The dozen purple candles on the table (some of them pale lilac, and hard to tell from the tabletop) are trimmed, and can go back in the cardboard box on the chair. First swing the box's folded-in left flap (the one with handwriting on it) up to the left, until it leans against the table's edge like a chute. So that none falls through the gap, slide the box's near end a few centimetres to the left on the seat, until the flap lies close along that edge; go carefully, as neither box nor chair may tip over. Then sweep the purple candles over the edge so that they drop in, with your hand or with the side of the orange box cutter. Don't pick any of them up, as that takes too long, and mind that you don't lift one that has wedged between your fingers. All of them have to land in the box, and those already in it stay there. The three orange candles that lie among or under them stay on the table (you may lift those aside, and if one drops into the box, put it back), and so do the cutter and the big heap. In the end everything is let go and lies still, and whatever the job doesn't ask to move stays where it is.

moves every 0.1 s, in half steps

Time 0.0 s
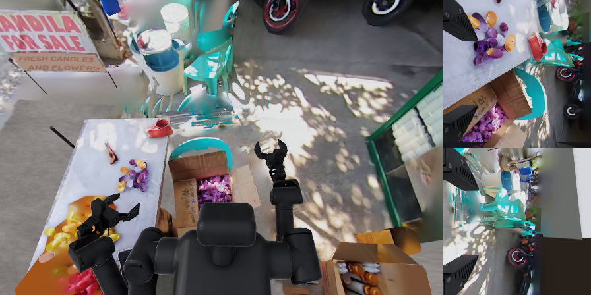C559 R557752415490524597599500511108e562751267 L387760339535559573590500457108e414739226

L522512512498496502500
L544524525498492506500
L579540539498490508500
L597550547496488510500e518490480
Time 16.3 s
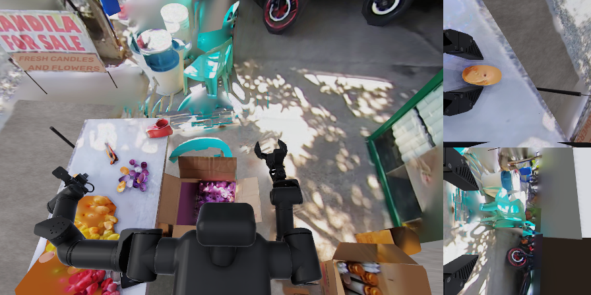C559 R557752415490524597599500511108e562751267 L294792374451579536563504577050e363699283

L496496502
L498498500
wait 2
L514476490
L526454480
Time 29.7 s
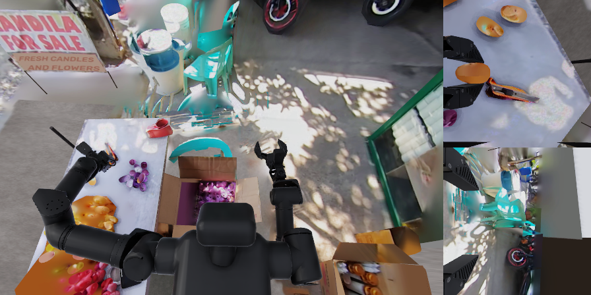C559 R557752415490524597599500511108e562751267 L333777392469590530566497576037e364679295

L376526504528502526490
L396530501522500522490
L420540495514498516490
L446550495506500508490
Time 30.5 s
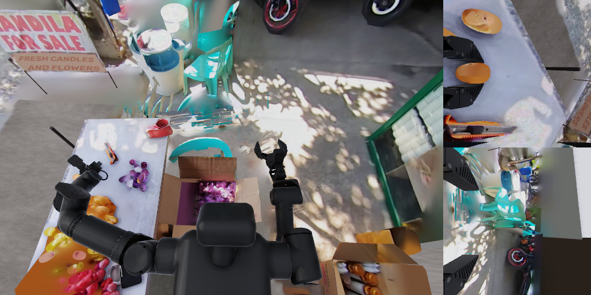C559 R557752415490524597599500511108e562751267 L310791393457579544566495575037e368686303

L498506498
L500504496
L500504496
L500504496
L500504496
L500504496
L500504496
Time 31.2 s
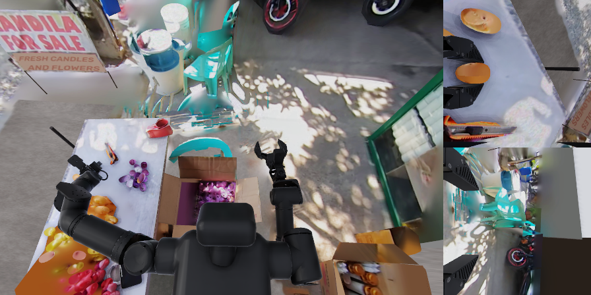C559 R557752415490524597599500511108e562751267 L310791393457579544567495574037e368686304

L502504496498500500514
L502504496498500500513
L500502498500500500510
hold
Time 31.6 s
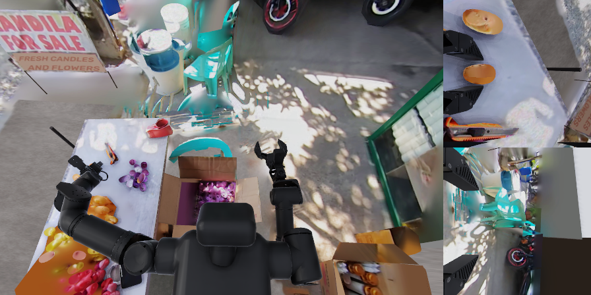C559 R557752415490524597599500511108e562751267 L310792393457579543567495575048e368686303

hold
hold
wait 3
L512478492
L522458482
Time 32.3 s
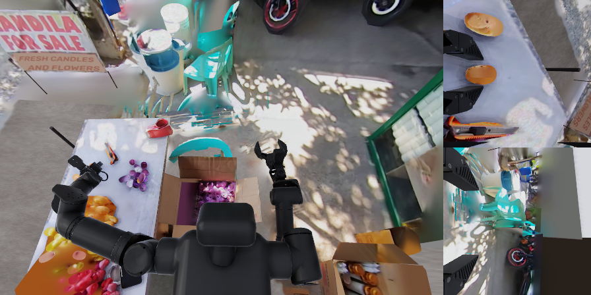C559 R557752415490524597599500511108e562751267 L311790391456579543566496575049e367685300

L534442500
L544434523
L549456549504512504500
L551486561506522508500
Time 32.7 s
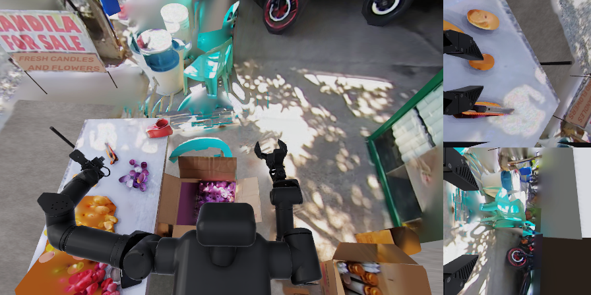C559 R557752415490524597599500511108e562751267 L319780397457577547570495571049e364682295

L559514565504532512521
L561528567502534514521
L547528551502526512516
L532522536502520508506
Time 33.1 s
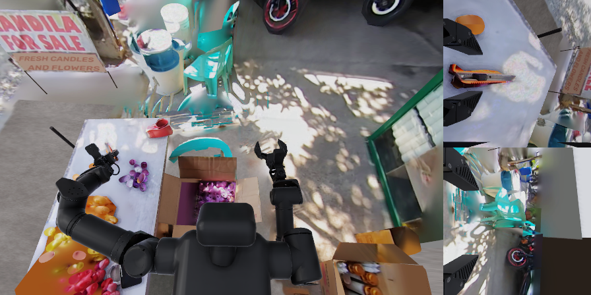C559 R557752415490524597599500511108e562751267 L331783410463572558584499555069e369682305

L510514514500510504500
L502502504
hold
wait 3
L492516510
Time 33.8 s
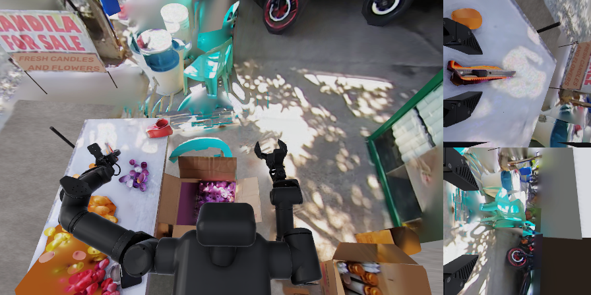C559 R557752415490524597599500511108e562751267 L332785411464572559585500553069e370684307

L488530520
L490534516
L490530508
L494528502
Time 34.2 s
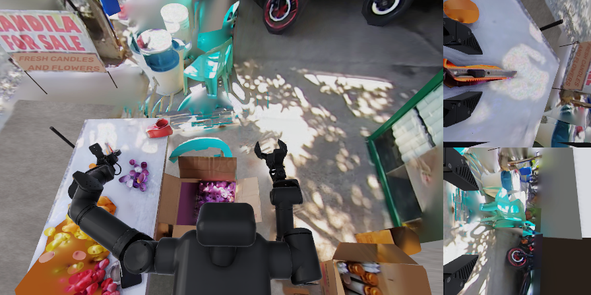C559 R557752415490524597599500511108e562751267 L330791414464572559585500552069e374688313

L498526502
L500516500500500502460
L500504500500500502460
L502500500500500500460
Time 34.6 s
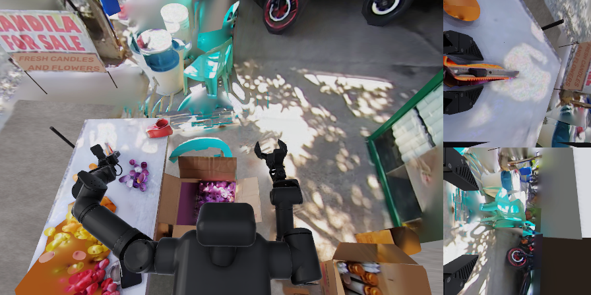C559 R557752415490524597599500511108e562751267 L330793414463572559585501553048e376690314

L502502498498500500460
L502502498498500500460
L502502500500500500460
L500502500
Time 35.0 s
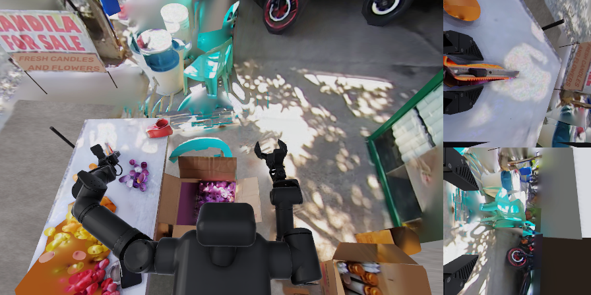C559 R557752415490524597599500511108e562751267 L330793414463572559585501553048e375690314

L500502500
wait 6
L520478498500492500490
L538454498500482500490
L566418509502474496490
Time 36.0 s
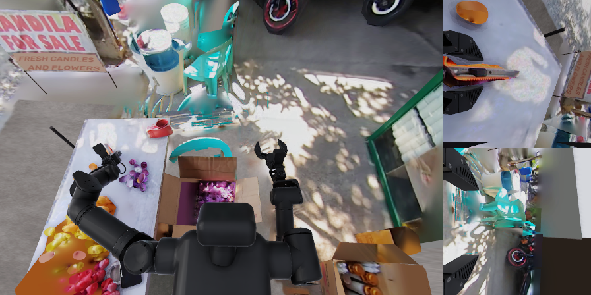C559 R557752415490524597599500511108e562751267 L334788412456573553579503561048e374686313

L582396513504468496490
L604416517506462496490
L616448514504458498490
L634480508502454498490
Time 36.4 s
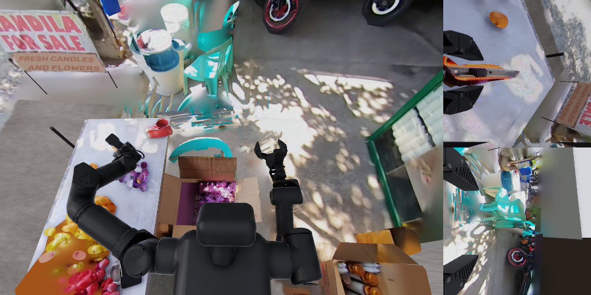C559 R557752415490524597599500511108e562751267 L353774413442572538556501583048e378680318

L642494506502448500490
L626514506500454500490
L602526507502462500490e595558563
L556538501502472500490e568562535
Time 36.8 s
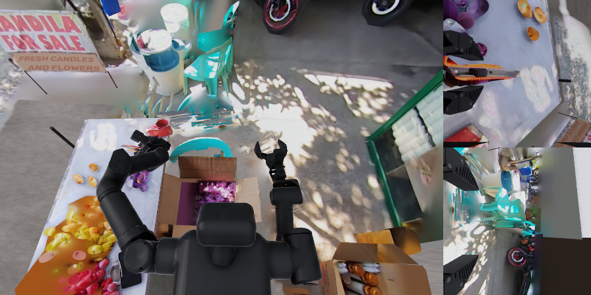C559 R557752415490524597599500511108e562751267 L377778413433572518528501596048e397687333

L540548501502484498490
L510528496500490500490
L502506502
L494492504
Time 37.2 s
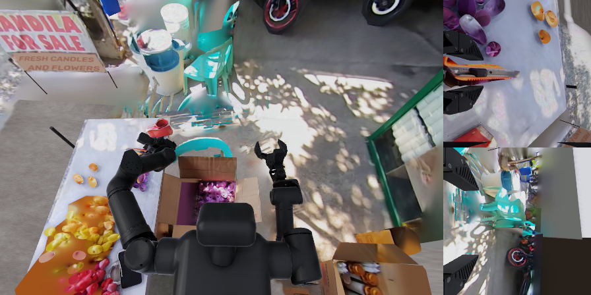C559 R557752415490524597599500511108e562751267 L380783413433572515523501597048e403693335

L498494502
L500494502
L498494502
L498494502
hold
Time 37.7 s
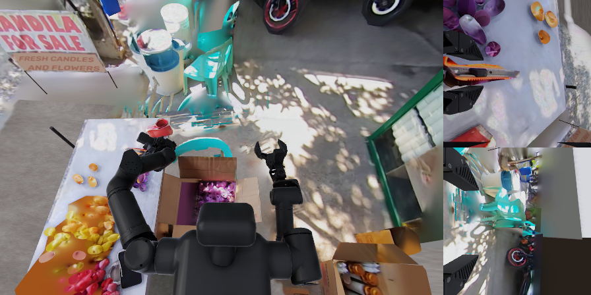C559 R557752415490524597599500511108e562751267 L380783413433572515522501598048e403694335

hold
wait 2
L496524506502504500490
L492546510502506500490
L488550490500500502490
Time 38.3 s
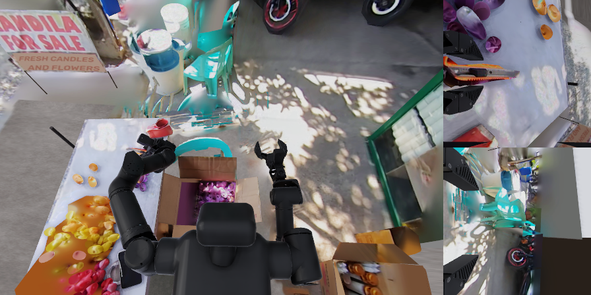C559 R557752415490524597599500511108e562751267 L379788414433572517524500597048e403697335

L486538476500492502490
L487520458500480500490
L487508444500472500490e492520490
L499506436498476498490e486516490
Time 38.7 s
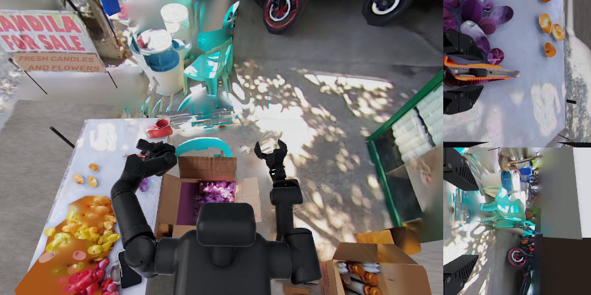C559 R557752415490524597599500511108e562751267 L376790405430571507509499600048e404701334

L507512432498480498490
L525510438498488498490
L533506444
L537504444
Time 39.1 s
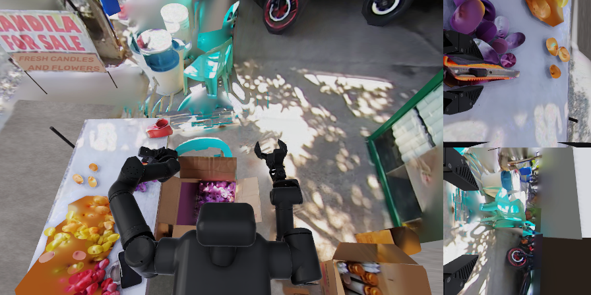C559 R557752415490524597599500511108e562751267 L381791393431572502501499600048e402701333

L539504446
L537504450498500500490
L533504454e516488512
L518504476e514490510
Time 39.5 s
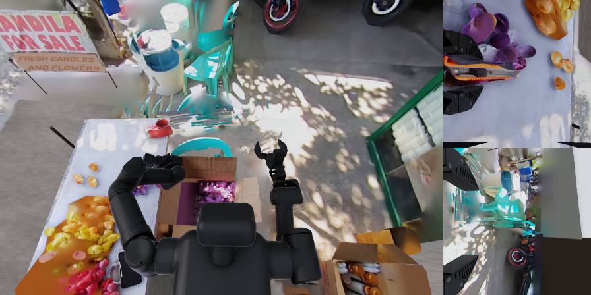C559 R557752415490524597599500511108e562751267 L387791384431572501501499600048e402699334

L506500496
hold
hold
hold
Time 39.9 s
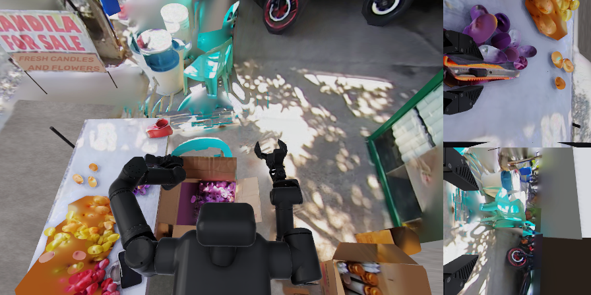C559 R557752415490524597599500511108e562751267 L388791384431572501501500600048e402699334

hold
hold
hold
hold
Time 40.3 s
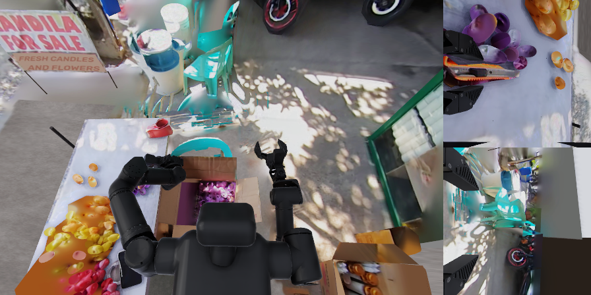C559 R557752415490524597599500511108e562751267 L387791384431572501501500600048e402698334

hold
L500470500
L502440500
L496420504
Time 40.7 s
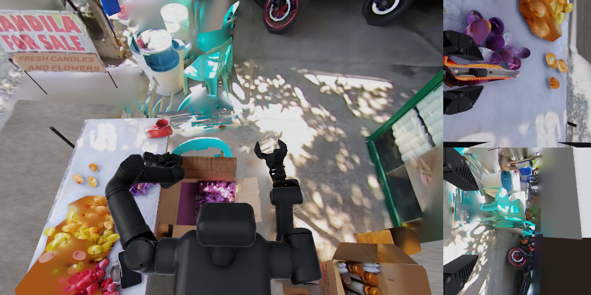C559 R557752415490524597599500511108e562751267 L387784384430572501501500600048e400692334

L488416502500502500490
L474444500500524502490e458430483
L468472502500544500490e440438465
L448494487496556500490
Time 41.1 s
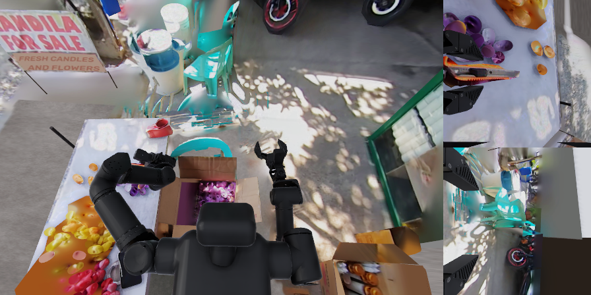C559 R557752415490524597599500511108e562751267 L381774385432571518524499597048e389680328

L434496493498566500490
L426502483496566502490
L426500485496564502490
L424500487496564500490
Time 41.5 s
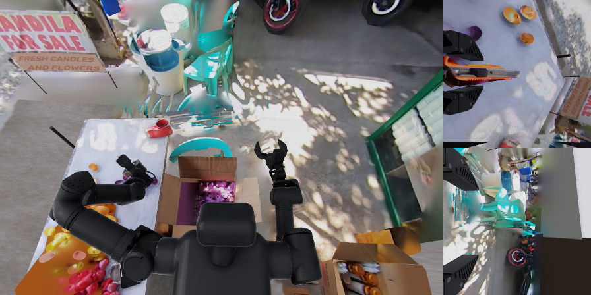C559 R557752415490524597599500511108e562751267 L369774385450572548570500572048e371670306

L420496489498564500490e452450381
L414492491500562502490e485438430
L410492493500562502490
L408494493500564504490
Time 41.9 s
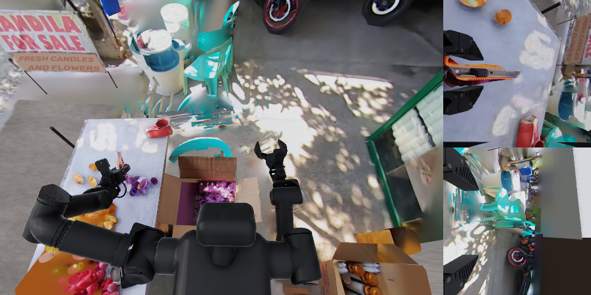C559 R557752415490524597599500511108e562751267 L356774385482572567596498528048e366660292

L406498489500562506490
L414504489500560506490
L422508493498556504490
L438534497498538504490
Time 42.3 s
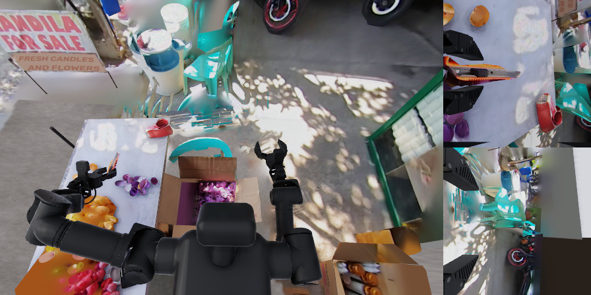C559 R557752415490524597599500511108e562751267 L342776383512572568599499484048e364668291

L448552505502520504490
L478562502502510500490
L480536504e494562480
L490528506502502502490e504540506
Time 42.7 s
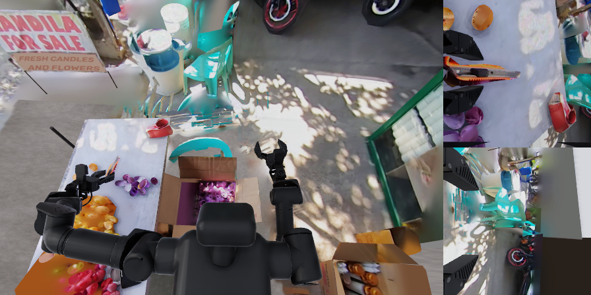C559 R557752415490524597599500511108e562751267 L337786383516572567597501476048e362684288

L494526506
L520530492498508500490
L538526484498514500490
L552512485500518500490
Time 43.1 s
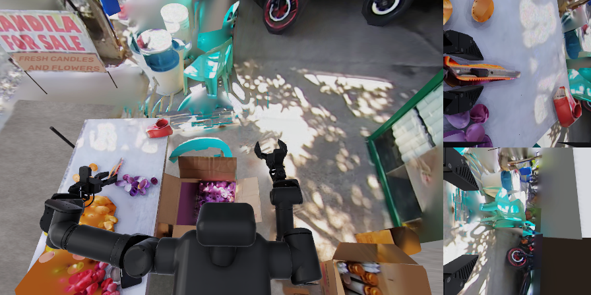C559 R557752415490524597599500511108e562751267 L342791382520572566595501469048e363687291

L562504483500520498490
L560498485502518498490
L562498485502518498490
L562498483500520498490
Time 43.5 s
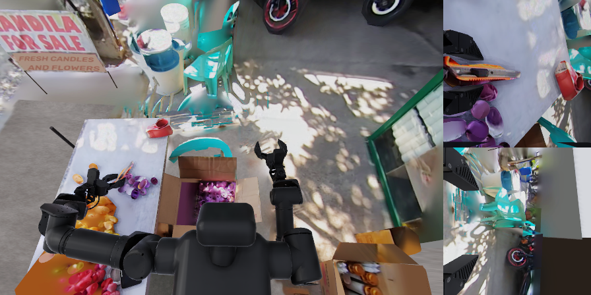C559 R557752415490524597599500511108e562751267 L354791377530572562590501456048e362686287

L562496483500520500490e492502470
L562496483502520500490e494498476
L564492489504516496490
L562496483500510498490
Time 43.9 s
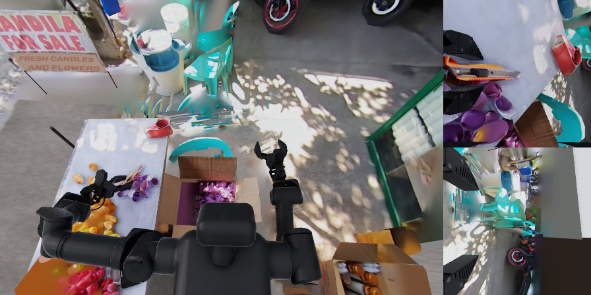C559 R557752415490524597599500511108e562751267 L366791374538572558583501445048e361684285

L560500477
L562502471
L562504469
L562502469500502500490
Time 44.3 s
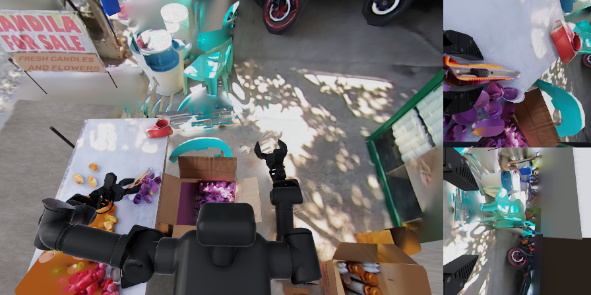C559 R557752415490524597599500511108e562751267 L378791369538572558583501444048e362676290

L560500471
L562500471
L562500471
L562500471
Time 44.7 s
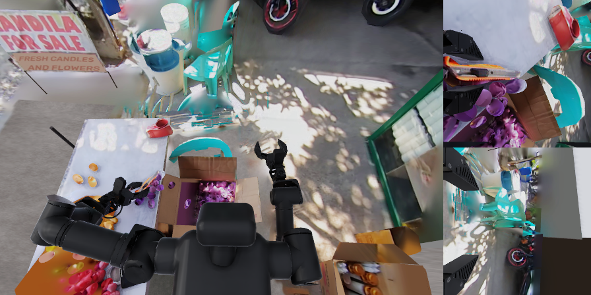C559 R557752415490524597599500511108e562751267 L390791363538572558583502444048e363672292

L562498471498502498490
L562498473
L560498475e500496496
L556500475e498498492
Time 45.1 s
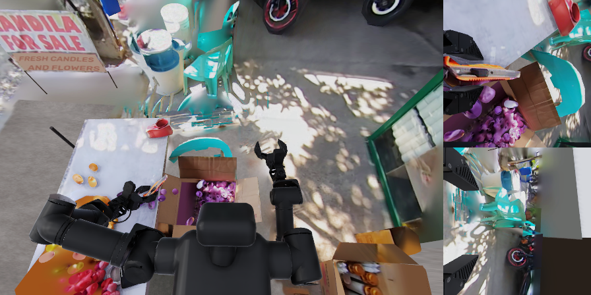C559 R557752415490524597599500511108e562751267 L402792357539573557582501443048e364670293

L550498479
L528498488
L510498496
hold
